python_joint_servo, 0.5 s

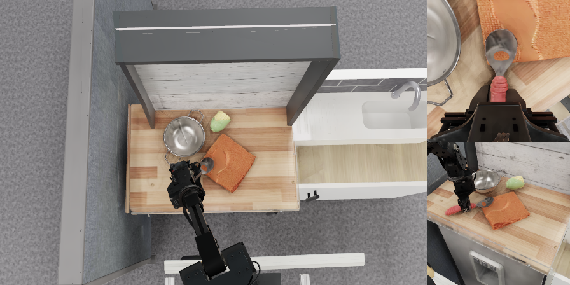R joints 23 13 35 -1 39 67, 258 104 19, 2 0 -100, -69 -72 -1, 21. Camera 144 48 996, 21 0 -98, -3 -100 0
arm.servo_j([0.404, 0.221, 0.606, -0.013, 0.686, 1.163])
arm.gripper.move(0.021)

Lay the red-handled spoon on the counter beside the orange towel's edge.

arm.servo_j([0.207, 0.108, 0.601, 0.003, 0.806, 0.880])
arm.gripper.move(0.000)
